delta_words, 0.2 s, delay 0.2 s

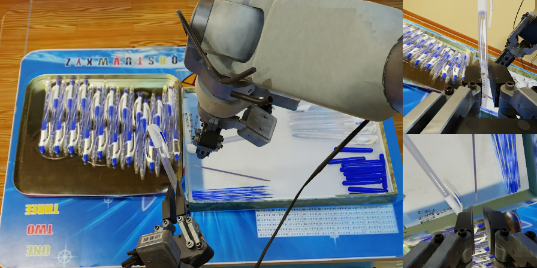R 2 863 486, -16 99 4, -25 0 -97, 12. L -36 818 403, -5 7 100, 91 -40 8, 9. Camera 916, 0 86 51, 100 0 0

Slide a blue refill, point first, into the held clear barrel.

R right 3 down 13 ccw 1 tipright 2 close 1 L right 0 close 9
